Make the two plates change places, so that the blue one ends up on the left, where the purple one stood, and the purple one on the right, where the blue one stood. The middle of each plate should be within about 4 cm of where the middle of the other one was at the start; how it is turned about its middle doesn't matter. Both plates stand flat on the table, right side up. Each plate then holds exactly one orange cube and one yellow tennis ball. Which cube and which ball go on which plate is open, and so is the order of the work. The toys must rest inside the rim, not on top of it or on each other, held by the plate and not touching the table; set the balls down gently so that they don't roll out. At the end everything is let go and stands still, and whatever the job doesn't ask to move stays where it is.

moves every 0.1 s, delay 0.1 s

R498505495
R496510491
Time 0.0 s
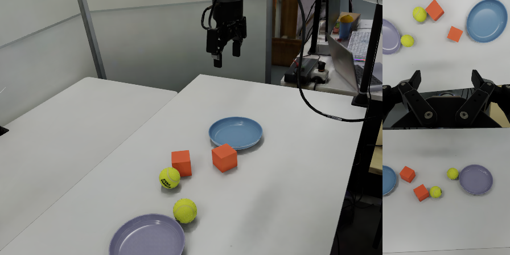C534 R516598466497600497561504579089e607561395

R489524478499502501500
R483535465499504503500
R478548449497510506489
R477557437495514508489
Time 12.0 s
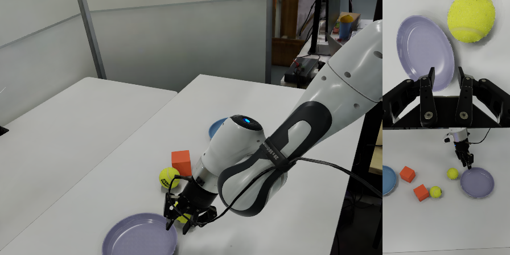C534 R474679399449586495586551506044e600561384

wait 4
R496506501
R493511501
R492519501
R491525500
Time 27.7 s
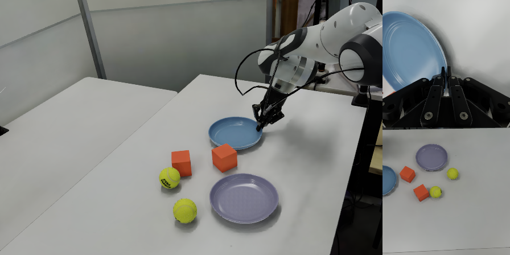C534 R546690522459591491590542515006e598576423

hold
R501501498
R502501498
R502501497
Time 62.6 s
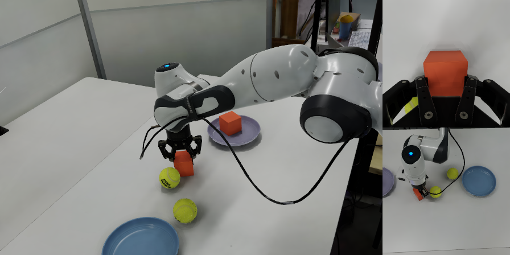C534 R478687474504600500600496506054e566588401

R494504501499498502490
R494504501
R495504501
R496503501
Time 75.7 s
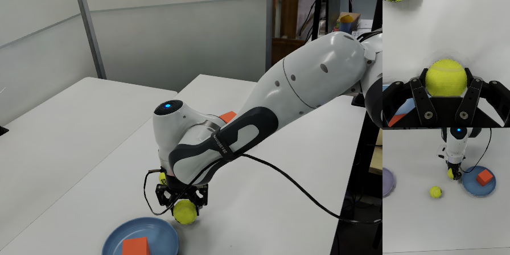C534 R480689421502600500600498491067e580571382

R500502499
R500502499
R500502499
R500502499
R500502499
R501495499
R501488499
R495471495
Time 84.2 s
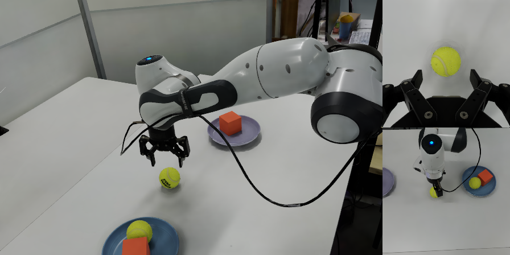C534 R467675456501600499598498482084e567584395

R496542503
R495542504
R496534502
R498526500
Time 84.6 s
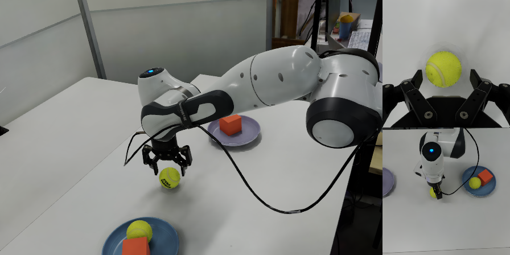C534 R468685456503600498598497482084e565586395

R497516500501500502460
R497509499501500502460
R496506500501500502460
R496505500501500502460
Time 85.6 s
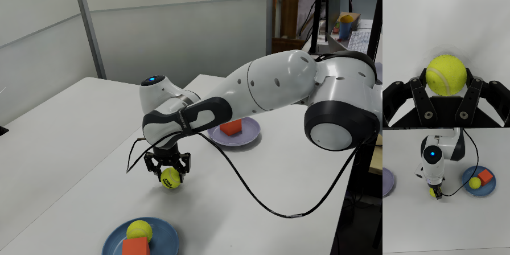C534 R468689456503600499598497482067e564587395

R498505501
R498505501
R498505501
R498505501
R498505501
R498505501
R499505501
R500505501
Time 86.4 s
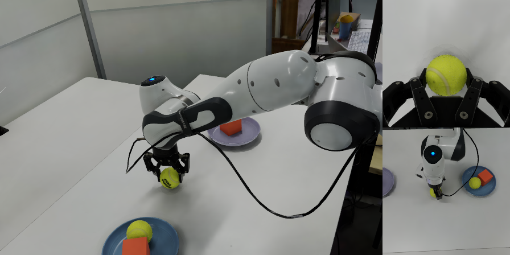C534 R468689456502600499598498482067e565587395

R500505501
R500505501
R501498501
R501491501
R508476507500500500490
R515461513
R534452529500496500490
R554449543499493499490
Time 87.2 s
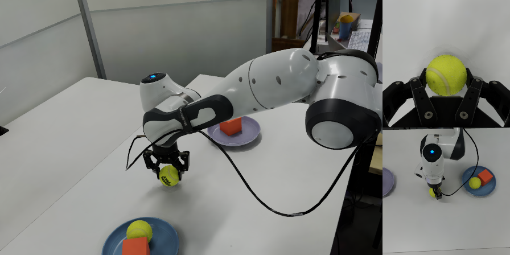C534 R468685458500600500598500482067e566586395

R571458553499489498490
R581469557499487498490
R584480556499485498490
R583487553499483498490
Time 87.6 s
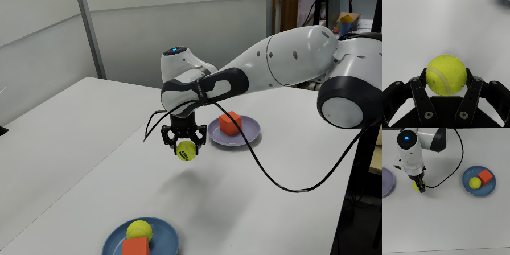C534 R484675475501600500600500492067e574579399

R580492552499483499490
R578495553500483500490
R575499552500486500490
R572502551500488500490
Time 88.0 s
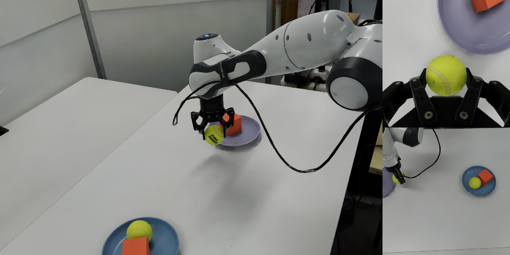C534 R507675493501600499600499507067e582575405

R560507542500491500490
R548512534500494500490
R530516521500496500490
R515520512
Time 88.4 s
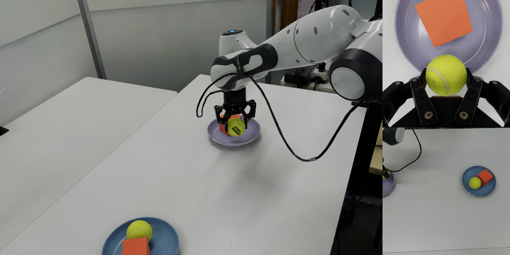C534 R526679507502600499599498515067e586575410

R504519506
R500517503e498504506
R499512503e500503506
R499508503
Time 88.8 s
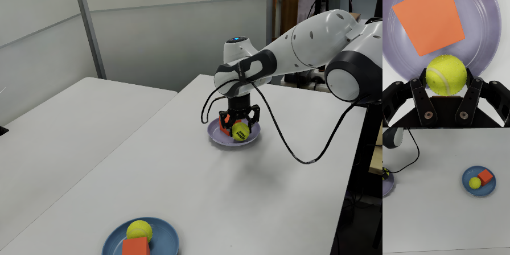C534 R528685508503600499599497517067e585576411

R500503504
R501503505
R501503504
R501503504
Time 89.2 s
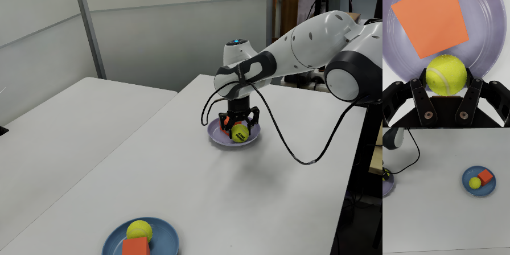C534 R528687508502600499599498517067e585577412

R501503504
R501503504
R501502504
R501502504
R501502504
R501502504
R501502504500500501518
R501502504500500501518
R501502503500500501518
R501502503500499500513
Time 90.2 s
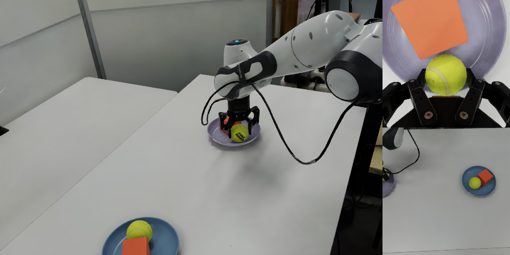C534 R528687509502600500599498516078e585577412

R501500502
R500498502
R500497502
R501496503
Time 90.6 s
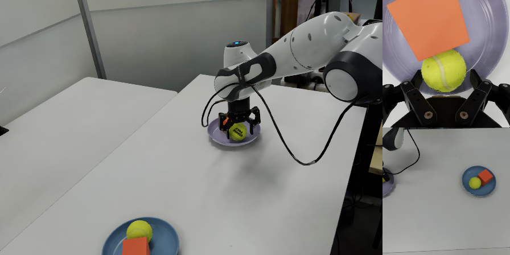C534 R528688509502600500599498517084e585577413

R501496503
R501496503
R501496503
R501490503
R501483502
R500463502
R500445500
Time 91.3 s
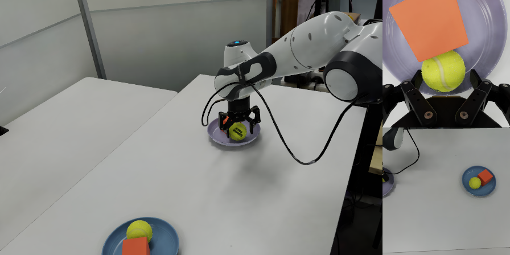C534 R528687509502600500599498517084e585576413

R506426493
R513414487
R520422480
R524433473499503498500
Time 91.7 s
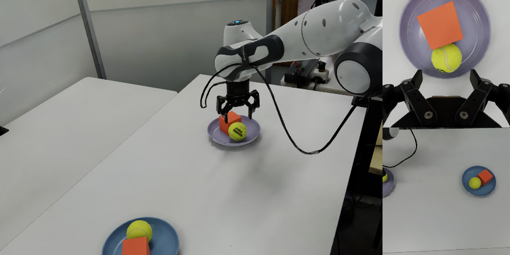C534 R527669509500600500598500519084e590572410

R522455474499503498500
R519473475499503497500
R515488481499503497500
R512496486499503497500
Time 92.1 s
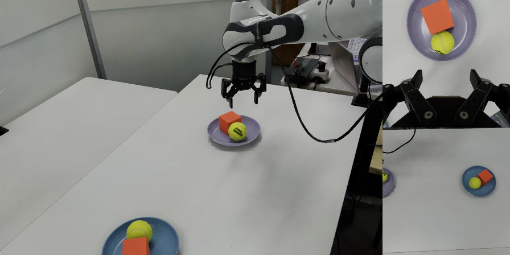C534 R531654504499600500598501520084e598566405

R509499490500503497500
R508499492500503497500
R508498493500503497500
R507497494500503497500
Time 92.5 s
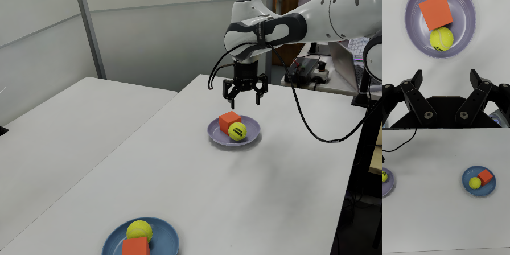C534 R532654503499600499598501520084e599566404

R507496495500504497500
R507496495500504497500
R507496495500503497500
R507496495500503497500
R507496495500503497500
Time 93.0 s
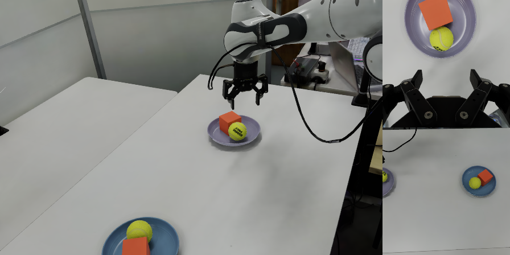C534 R532654503499600499598501520084e599566404

R507496495500503497500
R507496495500503497500
R507496495500503497500
R506496495500503498500
R504497495
R503498496
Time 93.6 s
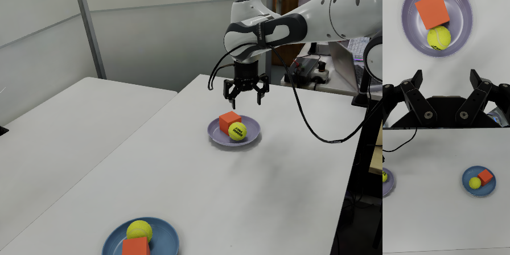C534 R533654502501600500598499517084e599566403

R503499497
R502500498
R502500498
hold
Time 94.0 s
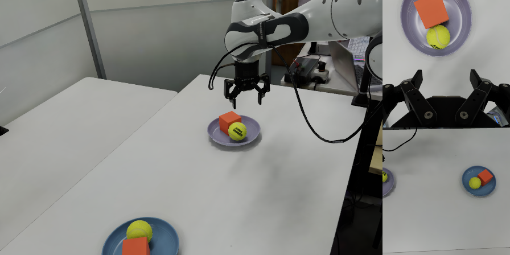C534 R534653502501600500599499517084e599565403

hold
hold
hold
hold
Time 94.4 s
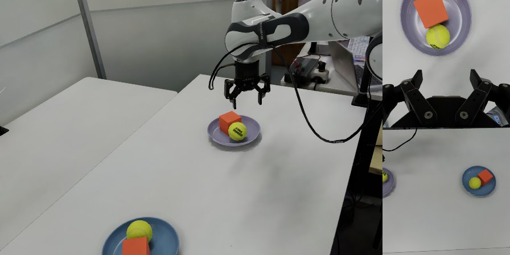C534 R534653502501600499599499517084e599565403

hold
hold
hold
hold
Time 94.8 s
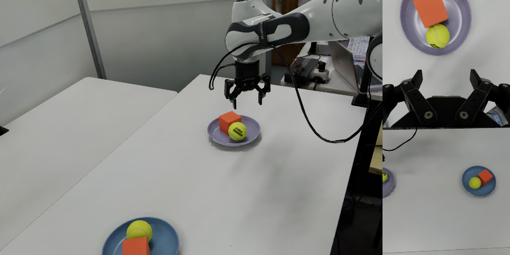C534 R534653501501600499599499517084e600565403

hold
hold
hold
hold
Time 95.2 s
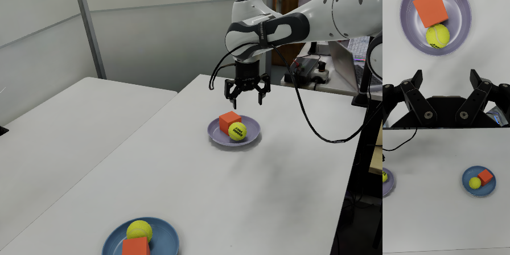C534 R534653501501600499599499517084e600565403

done
